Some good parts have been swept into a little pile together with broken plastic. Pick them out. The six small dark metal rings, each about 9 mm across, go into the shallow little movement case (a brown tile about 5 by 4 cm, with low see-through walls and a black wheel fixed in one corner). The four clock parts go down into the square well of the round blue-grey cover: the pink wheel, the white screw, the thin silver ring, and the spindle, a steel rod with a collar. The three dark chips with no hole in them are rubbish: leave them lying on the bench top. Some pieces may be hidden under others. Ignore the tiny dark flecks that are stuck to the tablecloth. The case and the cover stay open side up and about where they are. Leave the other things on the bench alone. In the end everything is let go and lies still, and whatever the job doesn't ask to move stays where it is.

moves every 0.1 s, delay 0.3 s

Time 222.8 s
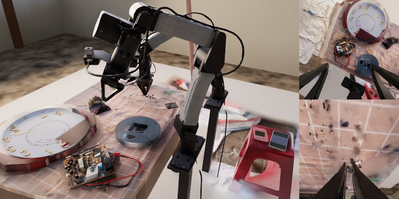C530 R495656538501600499535500594017 L466590420453588500498500600098

R499499504502503501500
R499499503
R499499503
R499498503
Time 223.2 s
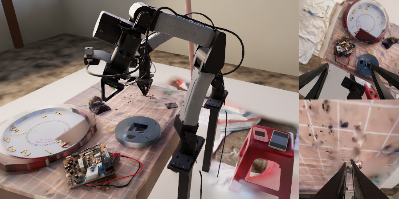C530 R494656539501600499535501594017 L466590420453588500498500600098

R500498503
R500498503
R499498503
R499498503
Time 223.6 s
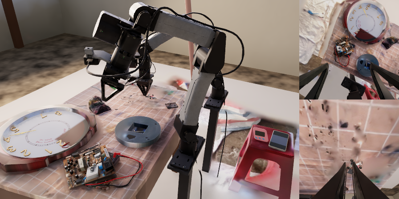C530 R494656539500600499536501593017 L466590420453588500498500600098

R499498503
R499498503
R499498503
R499498503
R499498503
R499498503
R499498503
R500498503
R500498502
R500498501
R500498501
